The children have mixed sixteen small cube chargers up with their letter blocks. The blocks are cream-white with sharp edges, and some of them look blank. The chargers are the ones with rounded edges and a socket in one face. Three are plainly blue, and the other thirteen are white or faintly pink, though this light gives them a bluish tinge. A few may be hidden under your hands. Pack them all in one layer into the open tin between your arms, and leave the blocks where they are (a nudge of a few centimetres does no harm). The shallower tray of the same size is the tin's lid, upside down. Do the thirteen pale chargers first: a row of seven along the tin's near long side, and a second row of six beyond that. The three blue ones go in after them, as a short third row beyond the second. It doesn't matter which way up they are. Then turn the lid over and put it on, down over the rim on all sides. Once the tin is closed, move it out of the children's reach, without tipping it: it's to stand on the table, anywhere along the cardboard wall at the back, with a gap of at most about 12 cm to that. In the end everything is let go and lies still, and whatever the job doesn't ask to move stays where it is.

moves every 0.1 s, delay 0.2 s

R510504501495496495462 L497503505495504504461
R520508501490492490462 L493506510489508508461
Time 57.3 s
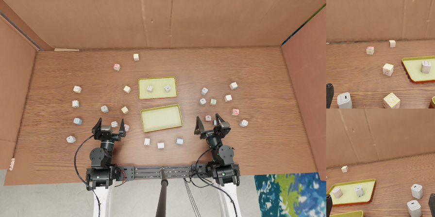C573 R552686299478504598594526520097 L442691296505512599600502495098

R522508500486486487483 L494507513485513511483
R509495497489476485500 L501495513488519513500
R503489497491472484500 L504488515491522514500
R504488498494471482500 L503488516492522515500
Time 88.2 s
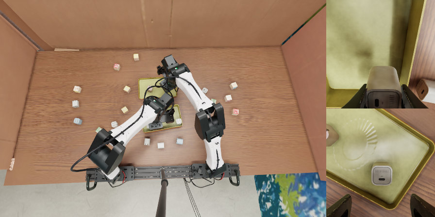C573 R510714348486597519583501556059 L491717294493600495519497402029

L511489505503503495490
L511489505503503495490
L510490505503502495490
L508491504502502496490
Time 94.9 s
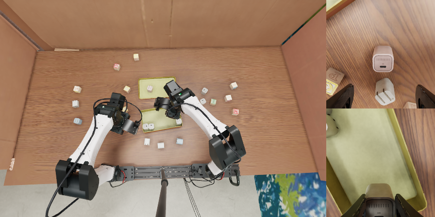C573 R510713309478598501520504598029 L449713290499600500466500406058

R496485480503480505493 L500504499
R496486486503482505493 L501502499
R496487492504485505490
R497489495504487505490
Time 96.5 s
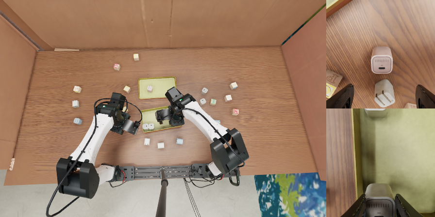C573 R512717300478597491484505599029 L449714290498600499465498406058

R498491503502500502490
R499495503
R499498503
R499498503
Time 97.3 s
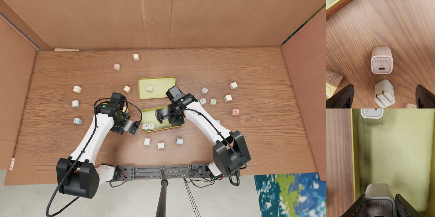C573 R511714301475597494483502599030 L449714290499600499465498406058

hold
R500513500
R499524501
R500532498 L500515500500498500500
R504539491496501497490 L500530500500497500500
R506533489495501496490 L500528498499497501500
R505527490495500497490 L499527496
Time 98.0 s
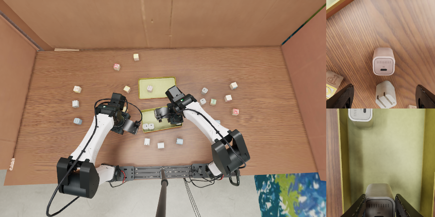C573 R509717304472596498483498599030 L449716291499600500466499406058

R505524491496500497490 L499528500
R517524487496500497490 L499525499
R530522483496501497490 L499517498
R527517485496500497490 L499507501
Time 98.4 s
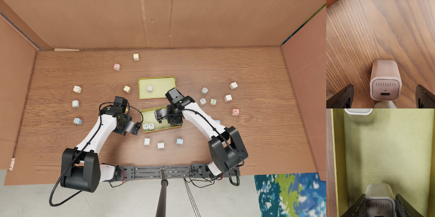C573 R510722303473596497483499599030 L450726290499600499468499405058

R514508490 L499503502
R505503493
R504504493
R504505493
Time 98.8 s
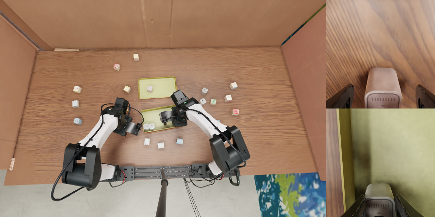C573 R516725301475597494484502599030 L450729290499600498469498405058

R504505493
R504504494499500499514 L499501500500501501463
R503503496500500499507 L499500500500501501463
R502502499 L499500500500500501482
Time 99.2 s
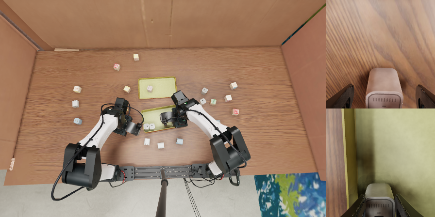C573 R516726300475597494484502599030 L450729290499600498469498405058

L499500500500501501493
L499500500500501500493
L499500500500500500493
hold
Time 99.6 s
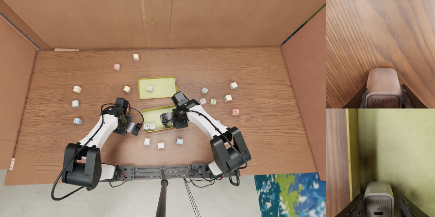C573 R517726299475597493484503599036 L449729290499600498469498405029

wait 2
R500489501503500501500 L500488503505500499490
R499478502506500503500 L501477506509500498490
R499465502509500505500 L501462508515500497490
R499459501510500506500 L502453509519500496490
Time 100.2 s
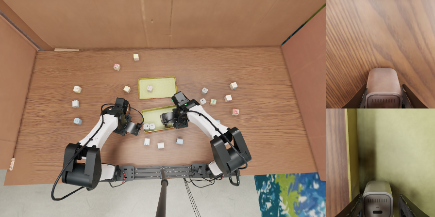C573 R517725300475597495484501599036 L449729290499600500469499405029

R517461500505503499524 L518453505511494498490
R533464501499505493524 L534457501502488499490
R540474509499506491511 L545468506500484498490
R539481517503504493500 L546478512501481498490
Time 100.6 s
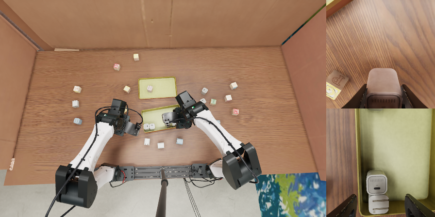C573 R520713298473596502486494599054 L452717291500599511469511406029

R540488514502503493500 L544488507499481498490
R529491510502500495500 L532490506500484498490
R528490510502500495500 L532489506500484498490
R532490509501500494500 L536488506499485498490
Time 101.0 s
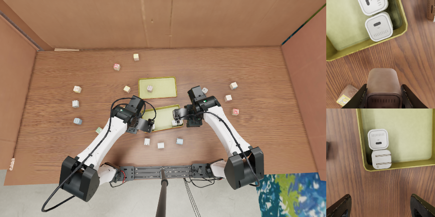C573 R533710300481598501493498600060 L466712292498600509477508403029

R540490511501502493500 L545489506499485498490
R529491511502500494500 L534490505500487498490
R530494510501500494500 L535490505500486498490
R531496508500501493500 L535490504499485498490
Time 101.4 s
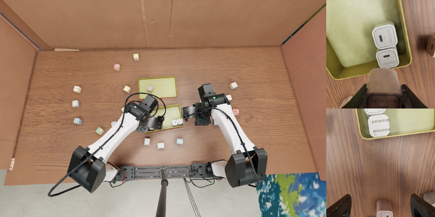C573 R546709302487599500496499600060 L479712292497600505489505401029

R534497508499502493500 L539491505499486498490
R530498508499501493500 L534491504499487497490
R520499507499500495500 L525491504499489497490
R515503506498499496500 L517496505499490497490
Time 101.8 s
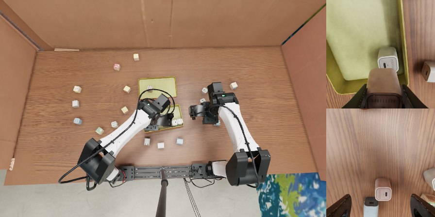C573 R556708304493600501500499600060 L489711293496600503499503400029

R512505505498500496500 L513500506499491497490
R512507505498500496500 L512502505498492497490
R510506505499500497500 L511501505499493496490
R509508504498501497500 L512499506499494496490
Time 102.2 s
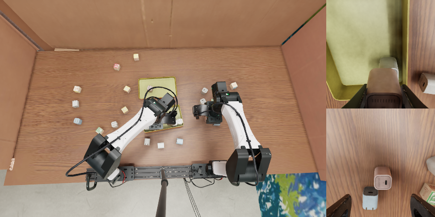C573 R560709304497600500500500600060 L492712294495600501507501400029

R508509503498501498500 L512498507500494496490
R508510501497501498500 L512500508499494496490
R508511500497501498500 L512499508500494496490
R506510498497500498500 L512497508501496495490
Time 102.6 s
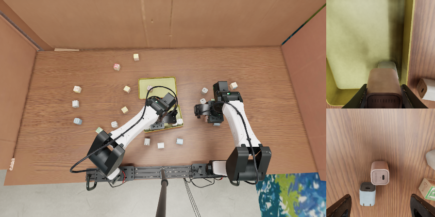C573 R563710305499600501501499600060 L493715294493600498512499401029

R504508498497500498500 L511494507501497495490
R502507498497500499500 L509493506501498495490
R502506499497500499500 L509493505501498496490
R501506499 L509493505501498496490
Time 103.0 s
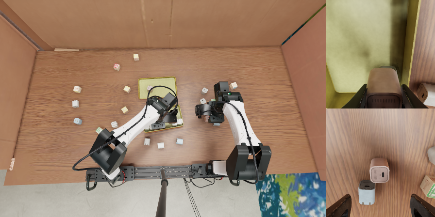C573 R565711305501600500502500600060 L494716295494600497514498401029

R501506499497500500500 L509493505501498496490
R501504499 L507494504501498497490
R501502500 L504496503
L502498502
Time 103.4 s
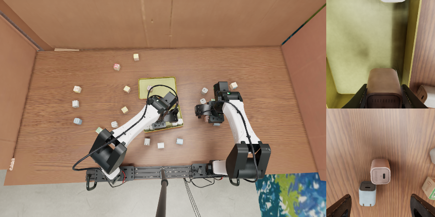C573 R565712305501600499502501600060 L496715296496600498515498401029

hold
hold
hold
hold
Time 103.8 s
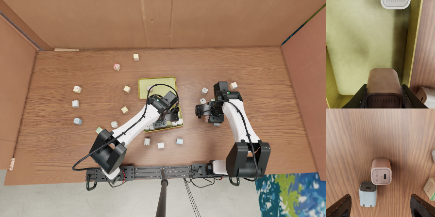C573 R565713305501600498502502600060 L497715296498600498516499401029

hold
L502512500
L504524500
R501514501501499499500 L502531498
R502529501501497500500 L495533491497500503490
R501529495498497500500 L493524490497500503490
R501531490495498500500 L493518491497500503490
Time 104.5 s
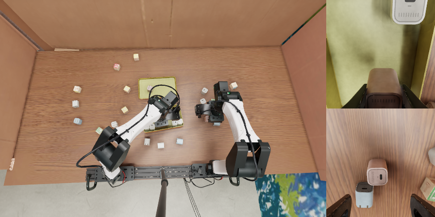C573 R565715307501600501501499600060 L499720299500600501517501401029

R500531494 L494516492498500502490
R500527495 L486516484498500502490
R499520493 L475515476497500503490
R499510496 L478508478497501502490
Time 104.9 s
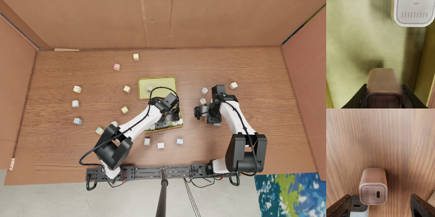C573 R566725307501600500499500600060 L499725298500600500518500402029

R499506496 L489497489
R499505495 L494496494
R499504495 L495496495
R499504495 L494496496
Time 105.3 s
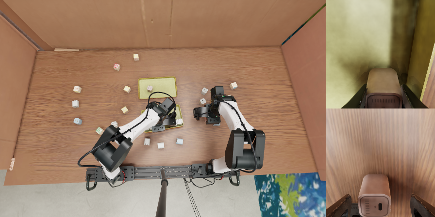C573 R566727307501600499499501600060 L494729293497600497518497402029

R499503496 L495496496
R499502497500500500462 L496496497501501500514
R500501499500500500462 L497497499501500500507
R500500499500500500483 L498499499
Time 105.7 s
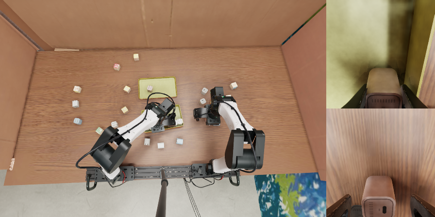C573 R566728306501600498499502600060 L494728293497600497518498402029

R500499500500500500493 L498501499
R500499500500500500493
R500499500500500500493
R500499500
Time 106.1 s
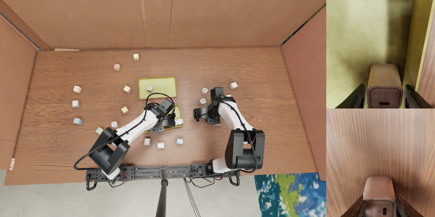C573 R566729306501600498499502600030 L493727292498600498517498402036

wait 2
R500488503505500500490 L500489501503500498500
R500476505509500500490 L501477502505500496500
R500462506514500499490 L501464503508500494500
R500454506516500499490 L501458502509500493500
R486456500510499499490 L483460501504499496523
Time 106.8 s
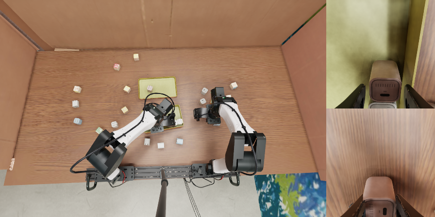C573 R566727306501600500499500600030 L493725292500600500517500402036

R472460497503497500490 L466464501500499500523
R462470500501497500490 L458477504498499502511
R460477507504499501490 L461486506
R460484504503501501490 L462494504499502500500
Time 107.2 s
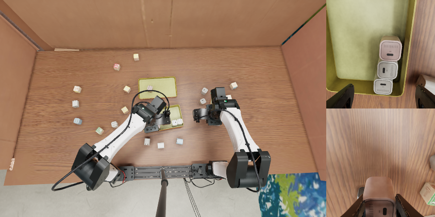C573 R561714304502600507495493600030 L486711293504600506521505402058

R472486504503503501490 L472499499497503501500
R471487504502503501490 L472501497496503501500
R468489503 L469501497496503501500
R460490502501501501490 L460500497496502501500
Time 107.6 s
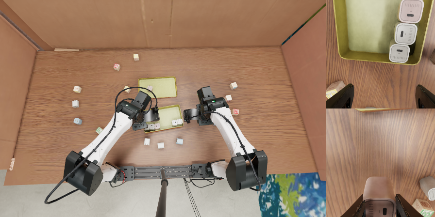C573 R550711303502600507492493599030 L474708295503600507522506403058

R470492502 L473499497497503500500
R470492502500503501490 L473500497496504500500
R466492501500502501490 L469501497496504500500
R458491501500501501490 L461501497496502500500
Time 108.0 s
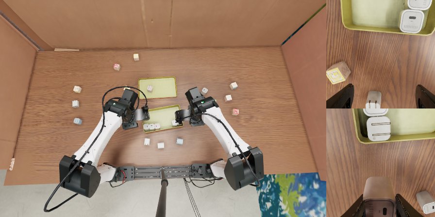C573 R540710302502600506490494599030 L462708296501600506524505403058

R469492502 L474500497496503500500
R469492502501503501490 L475502497496504500500
R465492500500502501490 L470504498496504500500
R457491499500501502490 L462505499496502500500
